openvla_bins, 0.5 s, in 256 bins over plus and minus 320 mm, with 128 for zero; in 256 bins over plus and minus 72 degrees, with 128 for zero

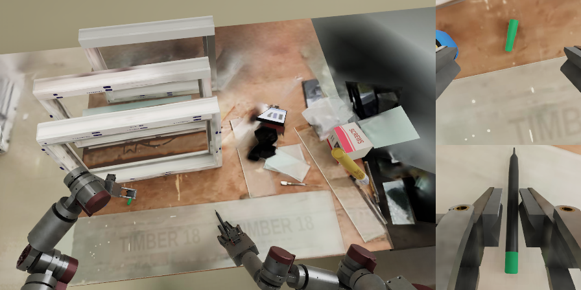R 23 300 1211, -32 -21 92, 87 -45 20, 15. L -347 178 1182, 4 27 96, 99 9 -6, 81. Camera 1226, -2 -49 -87

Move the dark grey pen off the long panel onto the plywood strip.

128 123 121 128 128 128 0 128 128 128 128 128 128 254
